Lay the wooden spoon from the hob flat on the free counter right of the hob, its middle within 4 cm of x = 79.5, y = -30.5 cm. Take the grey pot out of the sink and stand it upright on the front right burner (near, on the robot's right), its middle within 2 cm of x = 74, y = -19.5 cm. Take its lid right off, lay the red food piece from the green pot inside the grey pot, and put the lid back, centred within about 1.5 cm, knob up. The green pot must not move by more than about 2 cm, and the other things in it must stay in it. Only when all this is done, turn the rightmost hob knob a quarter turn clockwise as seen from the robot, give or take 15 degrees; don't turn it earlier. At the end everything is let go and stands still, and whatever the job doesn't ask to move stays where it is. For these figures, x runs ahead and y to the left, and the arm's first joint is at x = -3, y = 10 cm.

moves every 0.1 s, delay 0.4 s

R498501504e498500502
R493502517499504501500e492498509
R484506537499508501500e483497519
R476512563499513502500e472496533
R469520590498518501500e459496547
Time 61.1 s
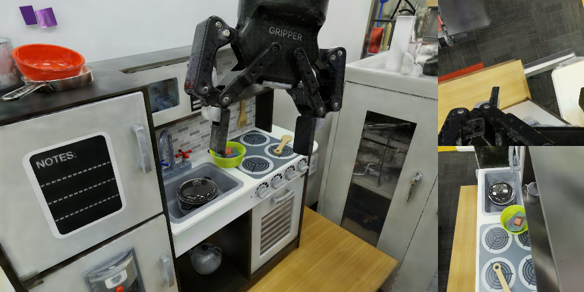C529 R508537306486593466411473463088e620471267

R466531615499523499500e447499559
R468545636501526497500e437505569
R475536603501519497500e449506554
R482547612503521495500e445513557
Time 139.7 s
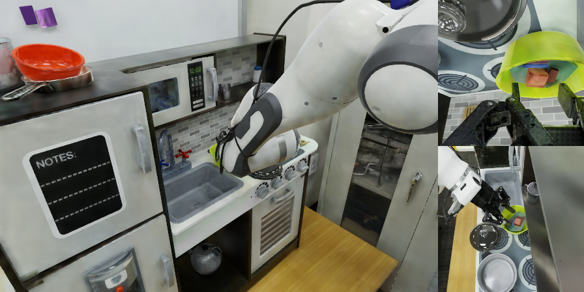C529 R504617458478572565406501467048e559518328

R495502507
R496502506
R497502506
R497503506
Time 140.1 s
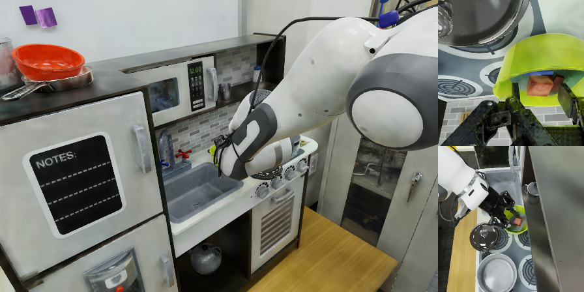C529 R503619460478572566406502467048e558523331

R497503506
R497502506
R497502505
R497503504
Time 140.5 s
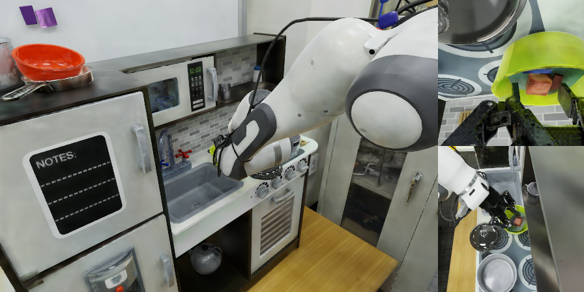C529 R502619461478572566406501467048e558523331

R497503504
R497503504
R498503504
R498503504
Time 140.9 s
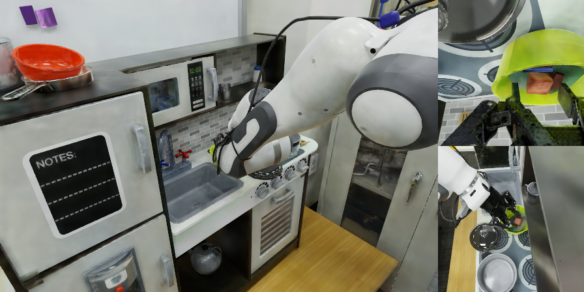C529 R502619461478573565406500467048e559523332

R498503504
R498503504
R498503504
R498502504
R498501503
R499501502
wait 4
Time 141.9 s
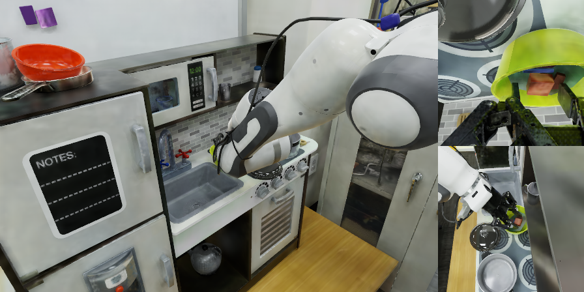C529 R502620462477573565406500467048e559524332

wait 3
R500499499499500499460
R500499499499500499460
R500499499500500499460
R500499500500500500469
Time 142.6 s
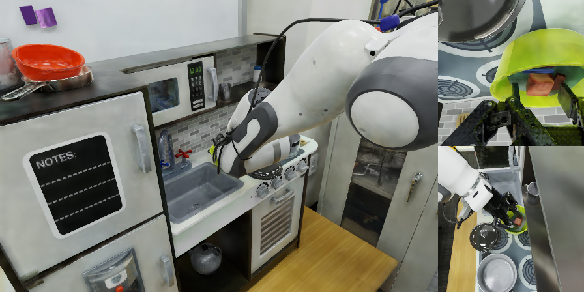C529 R502620462477573565406500466048e559524333

R501499500500500500474
R501499500500500500474
R501499500500500500474
hold
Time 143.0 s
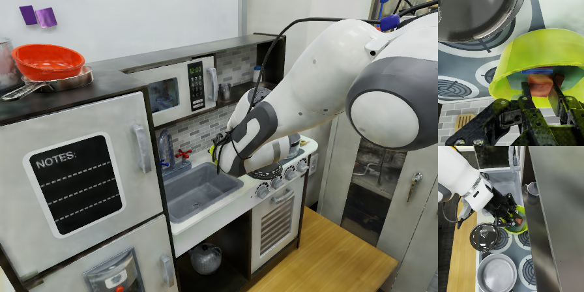C529 R501620462477573564406501466026e559524333

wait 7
R500496498
R501492498
R503483496
R506474495
R518466493497499498490
R532461491494498496490
R553465495489496494490
R567469498486494493490
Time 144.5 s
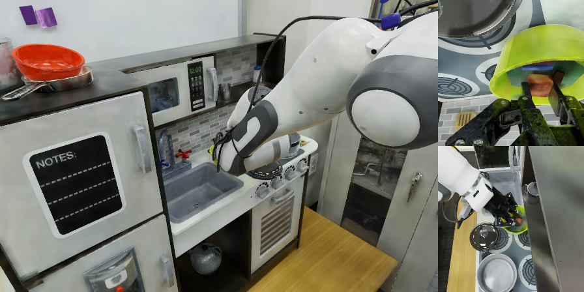C529 R501617463477573565406500466026e560522333

R578479506483493493490
R583488513482492492490
R578498517483491493490
R569505520485491493490
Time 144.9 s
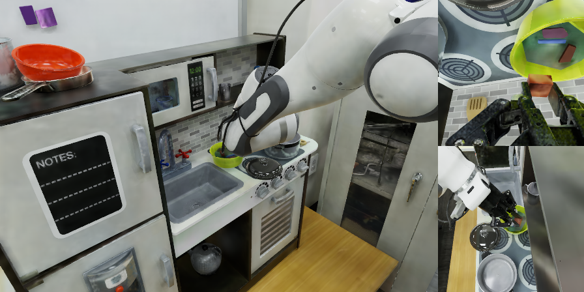C529 R511608465479578559407501464026e568514334

R549516519488493495490
R533525517491494497490
R513537513495495498490
R500546511498496499490
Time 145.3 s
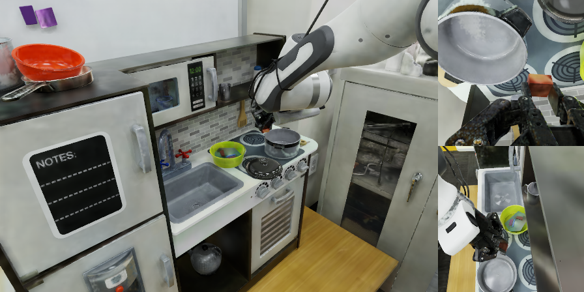C529 R539604470482589543409501458026e583507339

R494547508
R492544508
R493534508
R495526508
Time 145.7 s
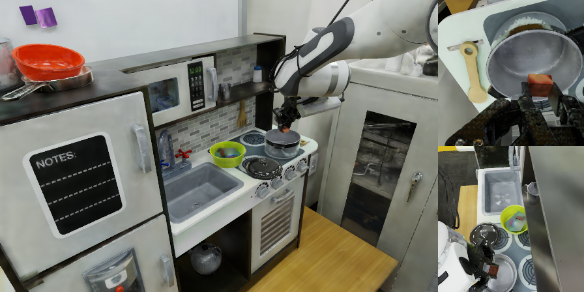C529 R551611473483592535411501455026e589510344

R495517508
R495511507
R494506506
R494504504
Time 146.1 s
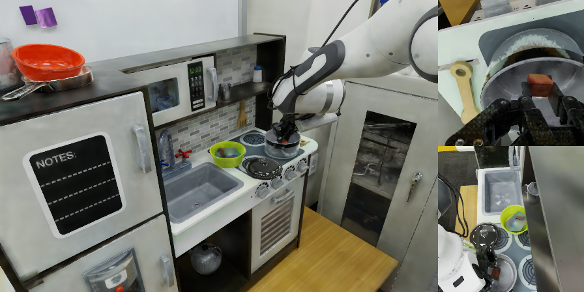C529 R550622474484593534411501454026e588517347

R494504504
R494504503
R494505503
R494505503
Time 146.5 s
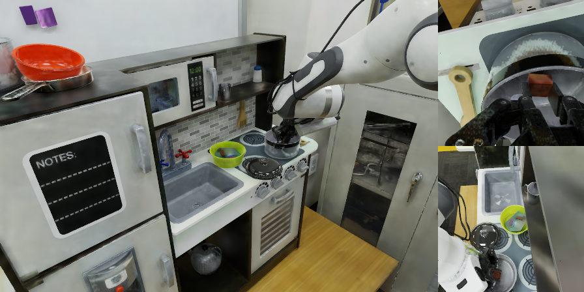C529 R550624475484593534411502454026e588519348

R494505503
R494505503
R495505503
R495505503
R496504502
R497502502
R497501502
R497500501
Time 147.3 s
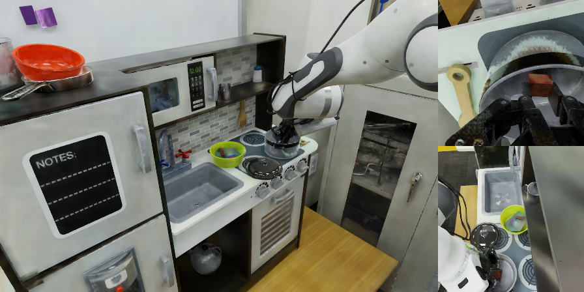C529 R550624475484593534412502453026e588519349

R497500501
R497501501
R498501501
R498501500
R497501500
R497501500
R497501500
R497501500
R498501500
R498501500
R498501501
R498501501
R498501501500500501514
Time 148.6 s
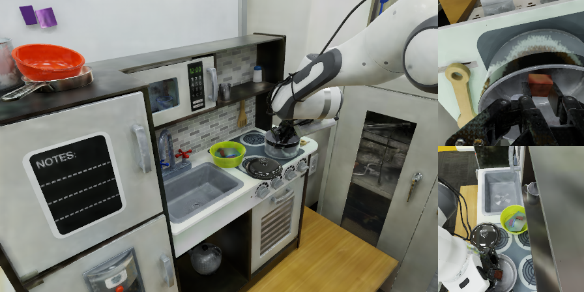C529 R549625476483592534412502453026e588520349

R498501500500500501512
R498501500500501501512
R499500500500501501506
hold
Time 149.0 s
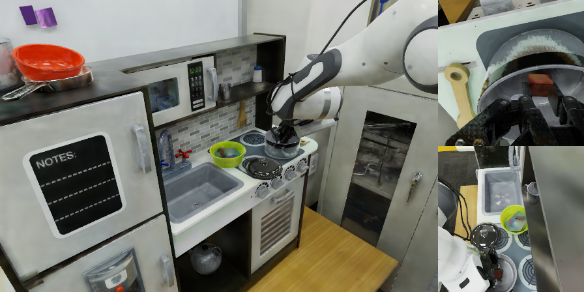C529 R549625476483592534412502453026e588520349

hold
hold
hold
hold
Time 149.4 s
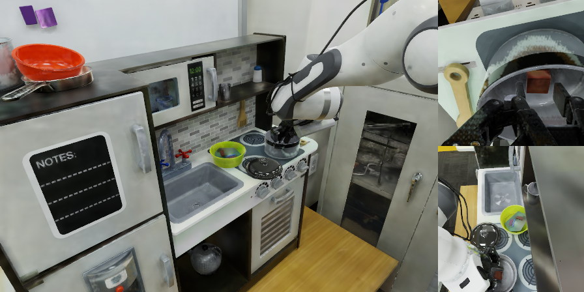C529 R549625476483592535412502453038e588520349

hold
hold
R500496499
R500490499
R501477496
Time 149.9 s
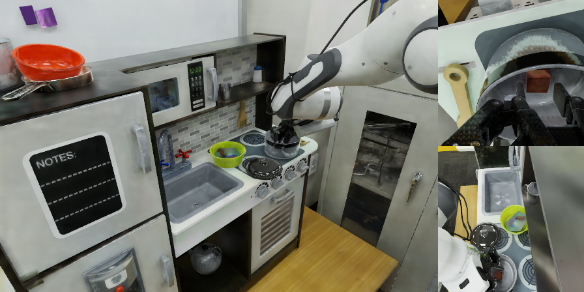C529 R549625476483592535411501454038e588520349

R501464492500499500500
R497456477499497499500
R493453461497495499500
R484461436495491498512
R478469417494489497512
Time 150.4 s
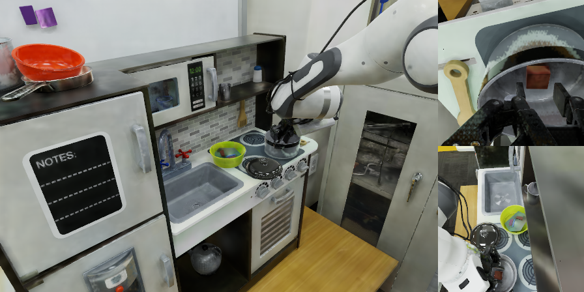C529 R549622477482592536411501454038e588518348

R474478407494488496511
R475483405494488496500
R482488417496489496500
R489491430497491496500
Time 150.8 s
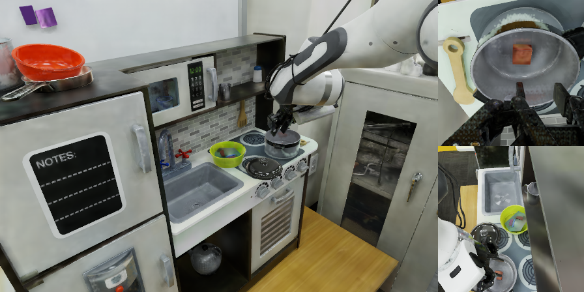C529 R543610469479591535415501448049e587509342

R499494449498494497500
R504496463499496497500
R508497476499497497500
R509497483500498497500
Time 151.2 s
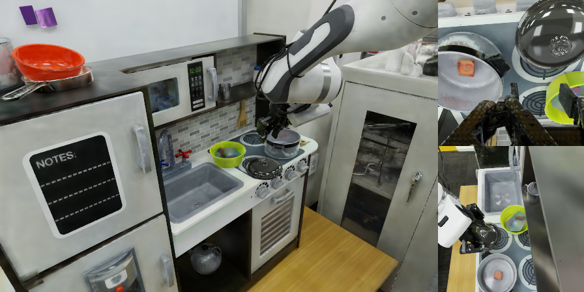C529 R532607448477593528421499439050e586498333

R508496486500498498500
R507496487
R507495487
R507495487
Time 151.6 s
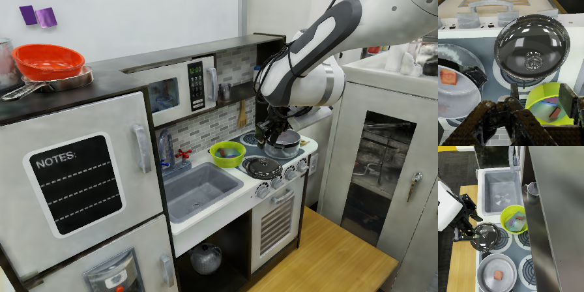C529 R531607442477594526422499437050e587494329

R507495487
R507495487
R507495487
R506495488
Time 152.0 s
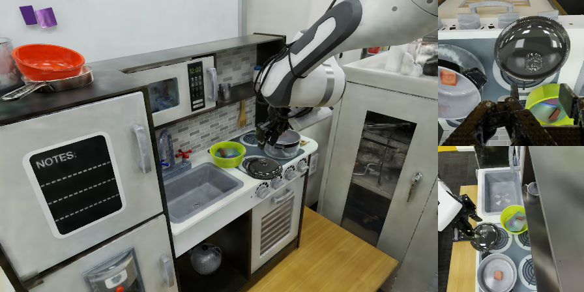C529 R531607442477594527423499437050e587493329

R505496491
R504498495
R503501498
R502502500
R502503501
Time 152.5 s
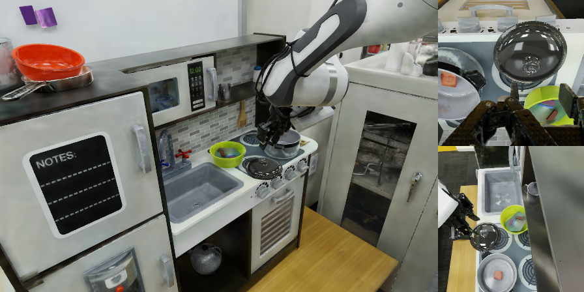C529 R532605439477594526423499436050e588492328

R501502501
R501502501
R501502501
R501502502
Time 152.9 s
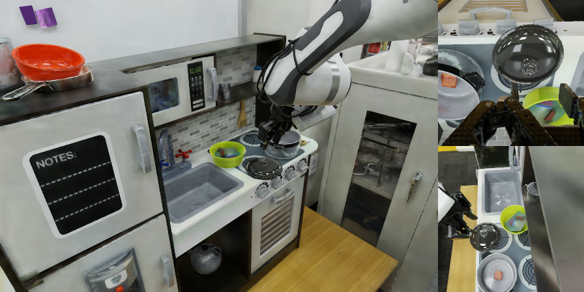C529 R532605439477594526423499436050e588491327

R501502502
R501502502
R501502502
R501502502
R501502501
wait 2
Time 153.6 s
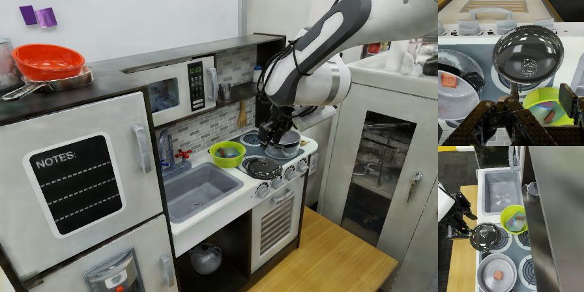C529 R532605439478594526424500435050e588491327

hold
hold
R498504502
R497508504
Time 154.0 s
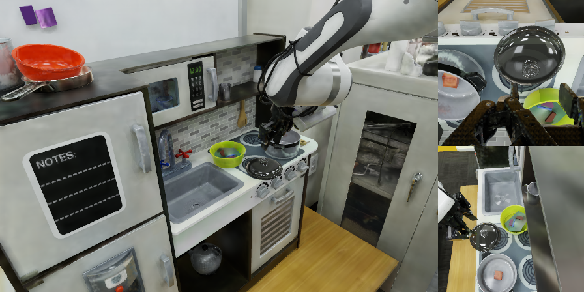C529 R533605439478594526424500435050e588492327

R495517507
R493527510
R490536514
R487542517
R486538519
R486533520
R488523518
R490515516
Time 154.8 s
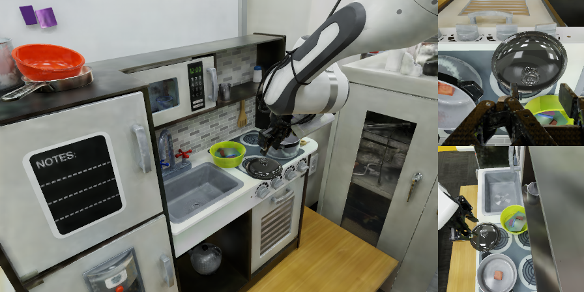C529 R532613439479594526424500435050e587495330

R493507513
R494503511
R495502509
R495502508
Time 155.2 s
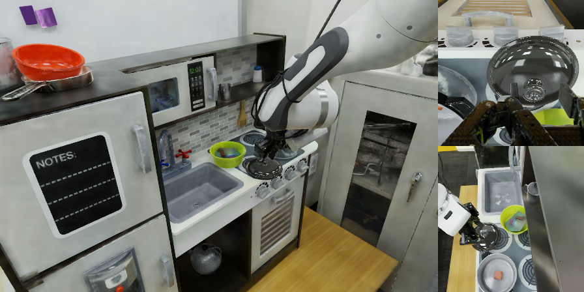C529 R530621441479594526424501435050e584500334

R495503507
R495503507
R495503507
R495503507
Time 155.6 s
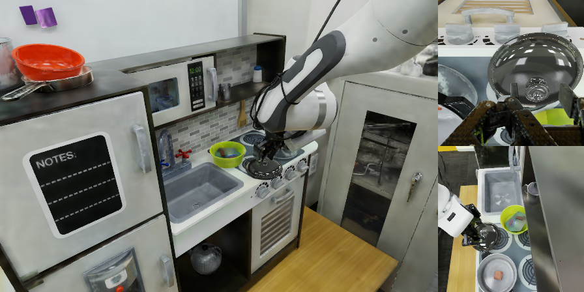C529 R530621442479594526424501435050e584501335

R496503505
R497503503
R499501501
hold
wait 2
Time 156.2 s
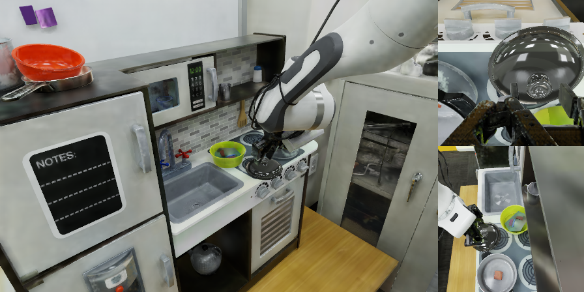C529 R529622444478594527423501436050e583502336

R499500499499500500460
R499500499499500500460
R499500498499500500460
R499500498499500500467
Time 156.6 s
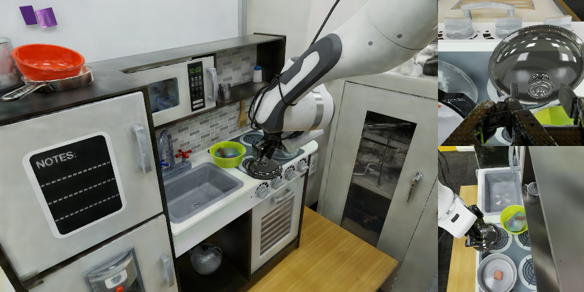C529 R529622444478594527423501436050e583503336

R500501498499500500472
R500501498499500500472
R500501498499500500472
hold
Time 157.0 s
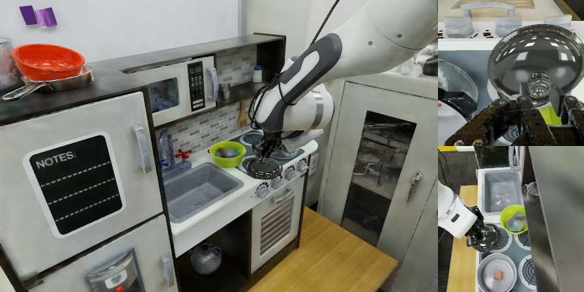C529 R528622445478594527423501436028e583503336

hold
hold
hold
hold
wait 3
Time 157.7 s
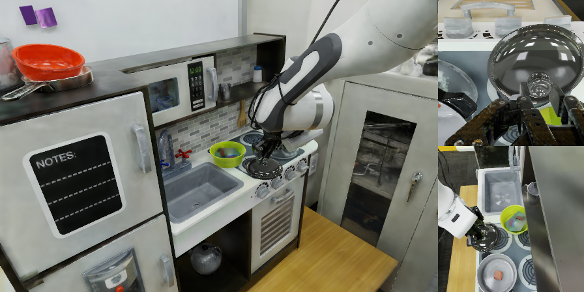C529 R528622444478594527423501436028e583503336

R500497499
R501494498
R501485496
R502476495
R503464493
R505453492
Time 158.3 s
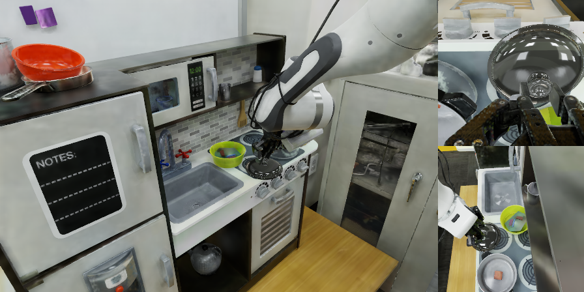C529 R528622444478594526423500436028e583502336

R507448492
R509447492
R513453502
R517459511
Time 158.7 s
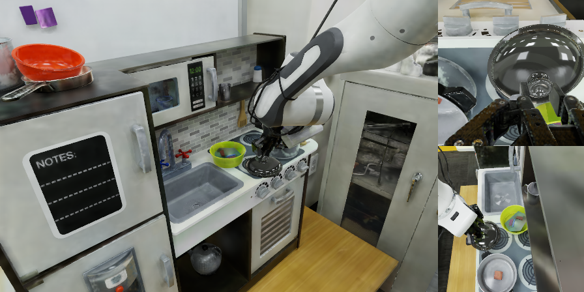C529 R528617444478594525424499435028e584500334

R525470530
R530479548
R537489561
R540498569
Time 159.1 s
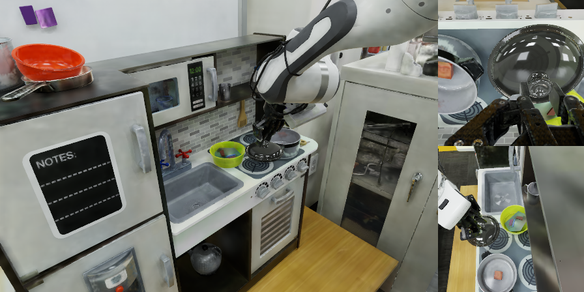C529 R529604445477594525424498436028e587496331

R535507565
R528513559
R516517545
R508518535
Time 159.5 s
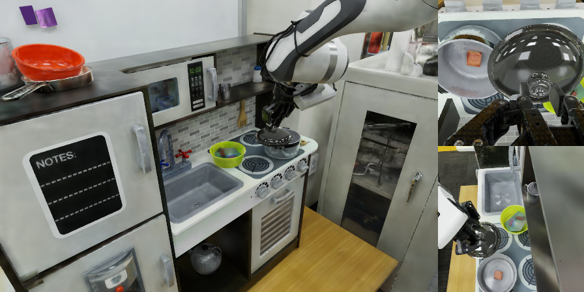C529 R540598457478594525423499437028e590498335

R502516524
R500513518
R500507513
R501502511
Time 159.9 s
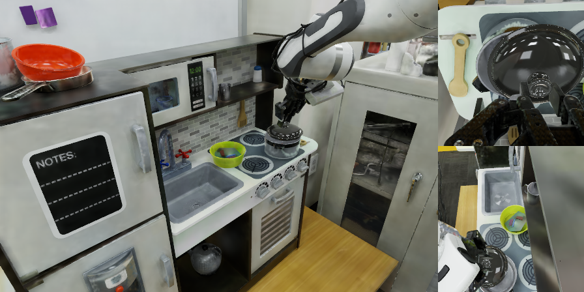C529 R549603470479595525422499437028e592507343

R502502507
R502501506
R502499506
R501499506
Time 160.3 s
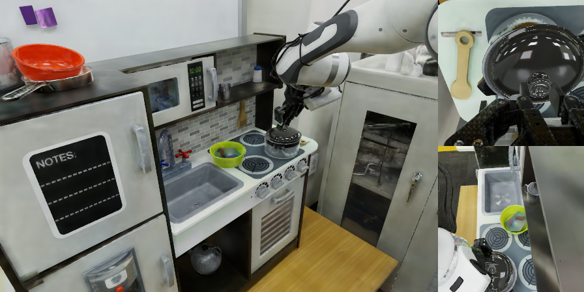C529 R549607473479594525423499437028e591512346

R501499506
R501499506
R501499505
R501499505
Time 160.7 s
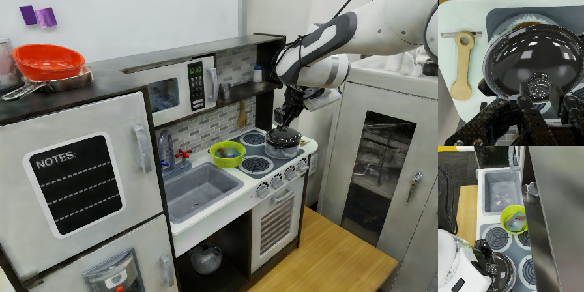C529 R549608473479594525423499437028e591512346

R501499505
R501499505
R501499505
R501499505
R501499504
R500499503
R500499502
hold
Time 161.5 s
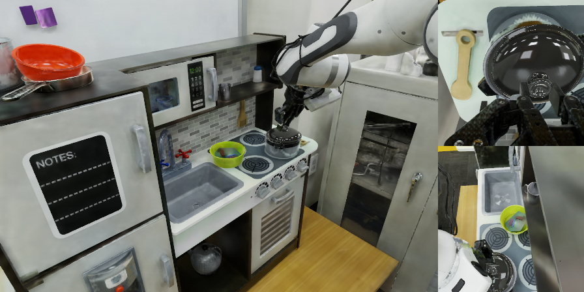C529 R549607474479594525423500436028e592513347

hold
hold
R499499501501500500522
R499499501501500500522
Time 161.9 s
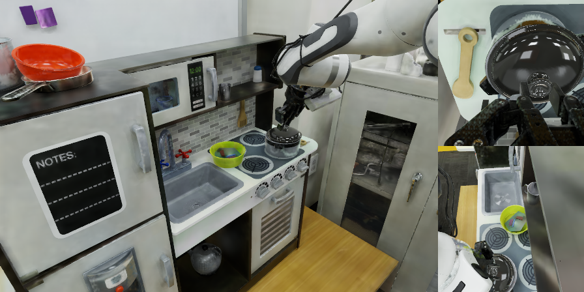C529 R549607474478594526423500436028e592513347

R499499501501500500522
R499499501501500500514
R500500501
R500500500
hold
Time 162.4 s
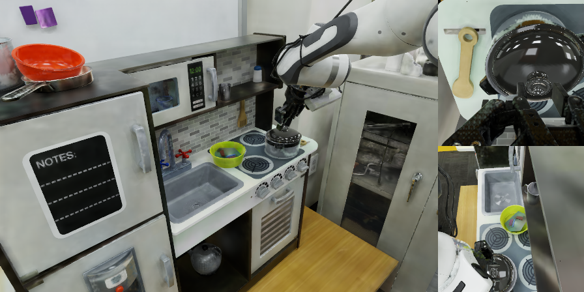C529 R549607474478594526424500436047e592513347

hold
hold
hold
hold
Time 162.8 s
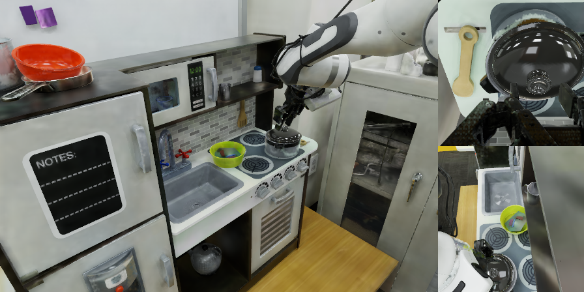C529 R549607475478594526424500436050e592513347

hold
R502496497
R503491496
R508480490
R512469484
R524463469
R533461455
R544471438498501499480
R551481426497501499480
R552492421497501500481
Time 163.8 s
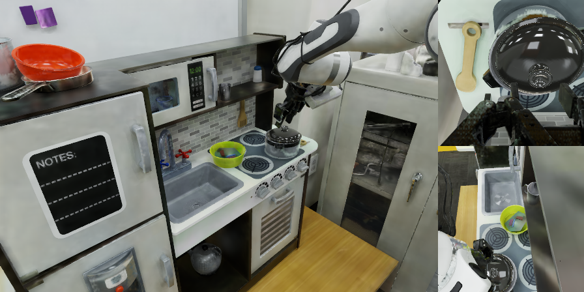C529 R550602475478593528424501436050e593509344

R551499420
R543501430
R534501439
R522499454
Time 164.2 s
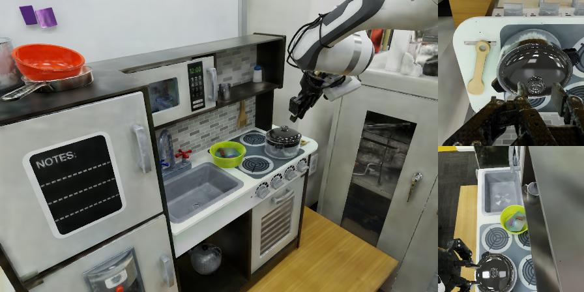C529 R562596462478594527423501436029e598496335

R513497466
R506496477
R503495484
R502495488
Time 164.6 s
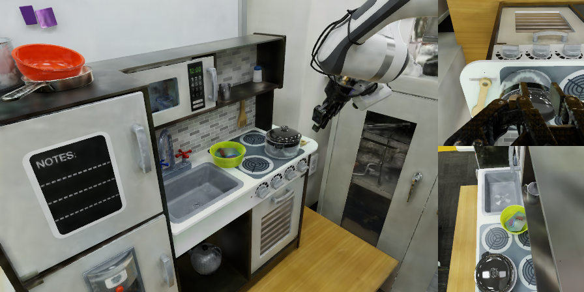C529 R573598447479594526423501436029e602487326

R502495489
R502495490
R502495490
R502495490
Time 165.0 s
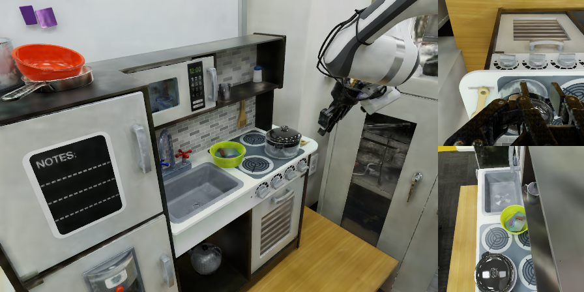C529 R574598444479594526423501436029e603484323

R502495490
R502495490
R502495490
R501496492
R500497495
R500499497
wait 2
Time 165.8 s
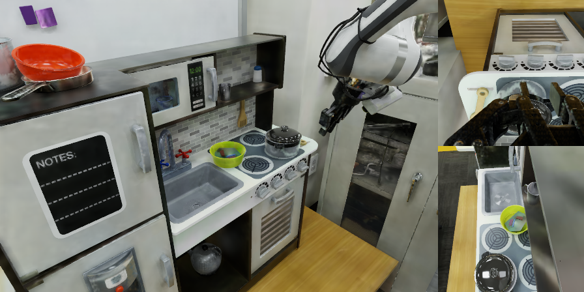C529 R575597442478594526423500436029e604483322

hold
hold
hold
R500501500e500500501
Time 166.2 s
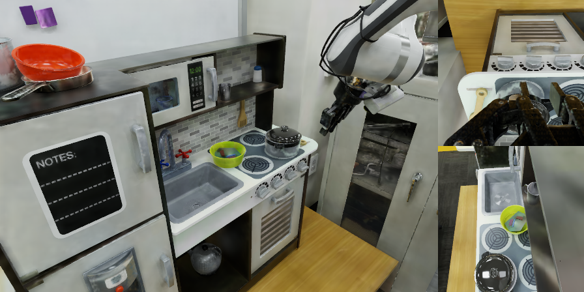C529 R575597441478594526423500436029e604483321

R500506498498501501500e499501502
R500513494496503503500e499503505
R499521490492505505500e498506509
R499530486489507507500e497509513
R497538484486508509500e495513518
R496545483483510510500e494517523
R494550482481512512500e492520527
R490552481480513514500e491523530
